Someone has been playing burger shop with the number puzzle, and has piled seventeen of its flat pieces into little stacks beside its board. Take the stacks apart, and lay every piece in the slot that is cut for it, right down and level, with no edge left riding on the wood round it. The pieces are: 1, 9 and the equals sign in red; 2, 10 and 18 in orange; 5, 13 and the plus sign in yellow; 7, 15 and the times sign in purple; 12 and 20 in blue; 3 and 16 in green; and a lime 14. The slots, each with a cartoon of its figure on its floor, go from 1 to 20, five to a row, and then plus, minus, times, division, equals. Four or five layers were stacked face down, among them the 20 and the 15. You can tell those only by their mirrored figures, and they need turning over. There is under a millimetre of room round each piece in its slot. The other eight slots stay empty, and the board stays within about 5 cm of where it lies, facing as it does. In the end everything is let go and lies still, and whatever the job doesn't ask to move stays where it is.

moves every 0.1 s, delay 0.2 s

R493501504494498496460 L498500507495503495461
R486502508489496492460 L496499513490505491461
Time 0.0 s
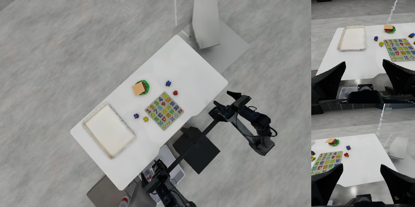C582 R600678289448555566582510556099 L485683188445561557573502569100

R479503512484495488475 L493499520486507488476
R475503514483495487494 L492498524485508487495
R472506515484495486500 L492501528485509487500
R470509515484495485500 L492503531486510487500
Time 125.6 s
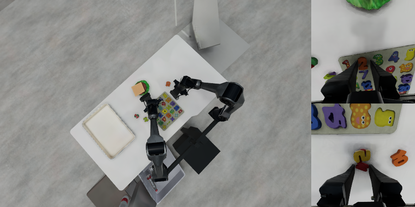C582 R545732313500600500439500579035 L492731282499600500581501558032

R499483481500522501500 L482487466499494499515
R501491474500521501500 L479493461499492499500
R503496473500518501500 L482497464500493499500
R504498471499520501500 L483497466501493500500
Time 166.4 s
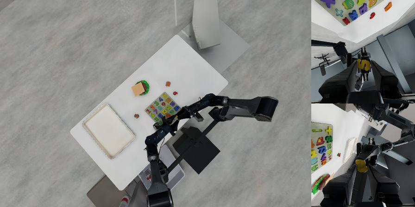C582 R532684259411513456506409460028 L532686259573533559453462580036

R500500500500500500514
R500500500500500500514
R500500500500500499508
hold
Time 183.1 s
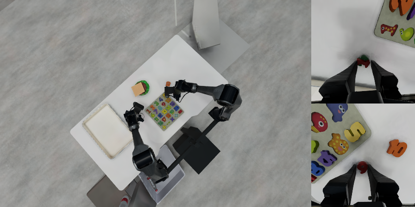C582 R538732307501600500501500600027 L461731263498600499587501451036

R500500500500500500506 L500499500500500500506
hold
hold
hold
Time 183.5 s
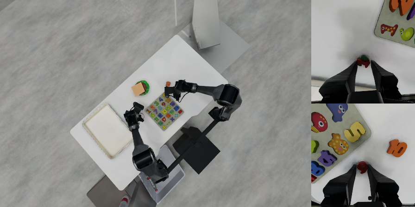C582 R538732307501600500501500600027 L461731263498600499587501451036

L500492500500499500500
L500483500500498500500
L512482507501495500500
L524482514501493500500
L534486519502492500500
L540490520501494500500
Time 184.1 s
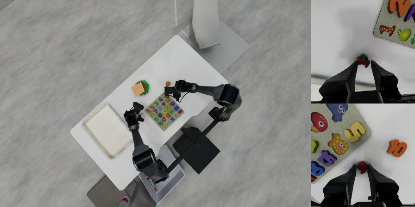C582 R538732307501600500501500600027 L463729263499600498589500454036

L536492518501494500500
L531493515501495500500
L525495512501495500500
L520497510501496500500
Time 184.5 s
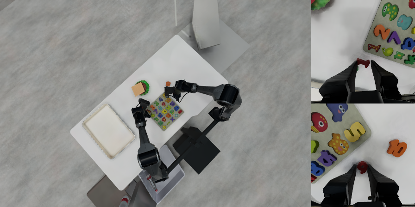C582 R538732307501600500501500600027 L474727269499600499592501460036

L516498508500497500500
L513499506
L509502504
L507504503500498500500
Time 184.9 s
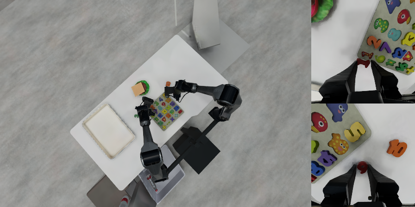C582 R538732307501600500501500600027 L481726272499600500593501463036

L506506503
L506507503
L506508503
L505506502
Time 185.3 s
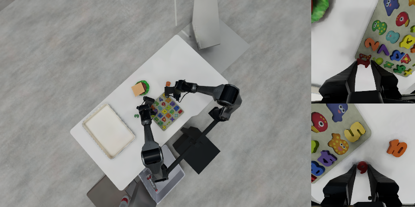C582 R538732307501600500501500600027 L483728272499600499594501465036

L504504501
L503502500
L502501501
L502501501
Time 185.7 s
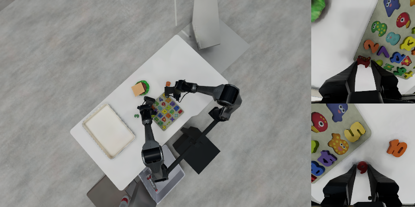C582 R538732307501600500501500600027 L483729272499600499594501465036

L502501501
hold
hold
hold
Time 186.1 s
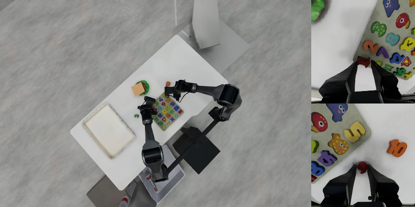C582 R538732307501600500501500600027 L484729273499600499594501465036

hold
L501503500
L501506500
L501505500
L501504500
L501503500
L500502500
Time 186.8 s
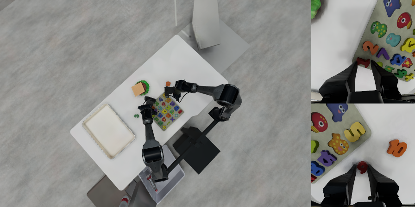C582 R538732307501600500501500600027 L484731273499600499594501465036

hold
L500501500500500500514
hold
L501501499500500500496
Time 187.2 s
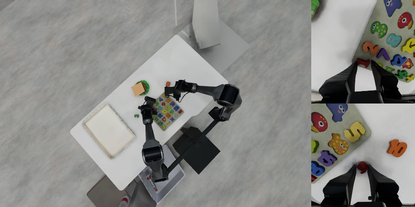C582 R538732307501600500501500600027 L485731273499600499594501465038

L502501499500500500492
L503500499500500500495
L504499499
L502499500501500500504
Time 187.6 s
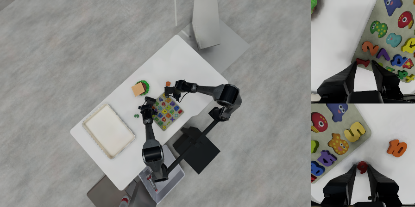C582 R538732307501600500501500600027 L485732272499600499594501465039

hold
L500498500
L500498500
L500498499
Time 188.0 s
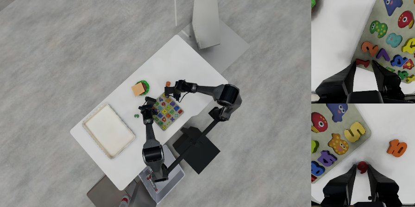C582 R538732307501600500501500600027 L485732272498600499594501465042

L501498499
L501498499
hold
hold
hold
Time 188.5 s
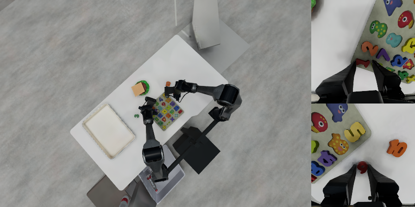C582 R538732307501600500501500600027 L485732272498600500594501465042

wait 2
R500491500500502500500 L500491501
R500482500500504500500 L500483501
R494478496500512501500 L488481498500497500518
R487474492501519501500 L477481495500493500518
R480480487501521502500 L466487491501490500508
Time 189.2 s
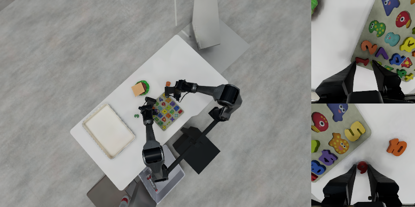C582 R539731307502600500503500600027 L485730272498600499594501465047

R477486482500521502500 L458493488501487500500
R480491484500517502500 L463496488501489500500
R480495483500519501500 L465499487500489500500
R479498482499521500500 L464500486500489500500
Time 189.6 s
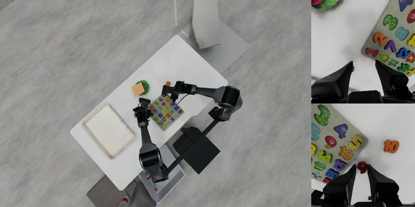C582 R533726303500600501524499597027 L475727269498600500597502475060

R478498480499524500500 L468500488500490499500
R478497480499525500500 L473500489500491499500
R477497480499525500500 L483500494500494500500
R477497480499524500500 L492500498500497500500
